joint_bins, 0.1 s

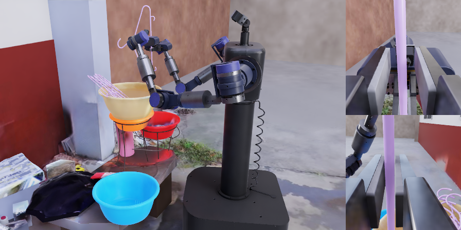R joints 144 -82 -50 -97 81 115 -34, 482 -229 661, 16 99 -1, 99 -16 0, 7. L joints 13 107 -70 -63 -77 58 34, 482 -231 730, -13 -99 0, -99 13 -2, 18. Camera 77 1706 956, 13 -93 -34, -99 -14 0

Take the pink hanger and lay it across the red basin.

128 128 128 128 128 128 128 0 128 128 128 128 128 128 128 62
